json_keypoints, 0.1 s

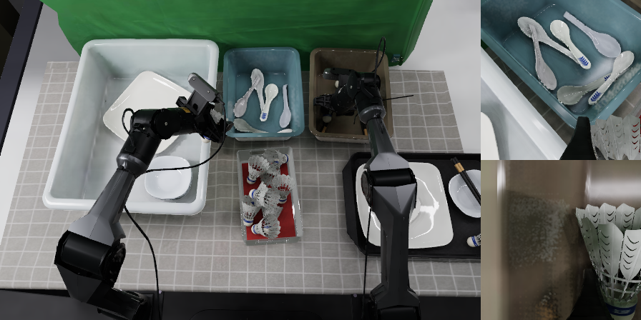R 550 -216 37, 22 18 -96, 0 -98 -18, 44. L 422 88 231, 47 -48 -74, -70 -71 1, 61. Camera -16 -5 1016, 38 5 -92, 2 -100 -4
{"right": {"points": [523.3, -237.5, 151.9, 549.6, -184.7, 42.5, 549.7, -248.0, 31.0]}, "left": {"points": [365.3, 146.7, 318.9, 393.8, 59.9, 231.3, 450.5, 117.1, 230.1]}}

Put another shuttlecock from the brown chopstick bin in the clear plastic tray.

{"right": {"points": [524.1, -234.3, 147.9, 548.7, -181.6, 38.1, 549.7, -244.8, 26.8]}, "left": {"points": [339.1, 94.4, 299.7, 350.0, -1.9, 218.9, 412.7, 44.1, 210.4]}}
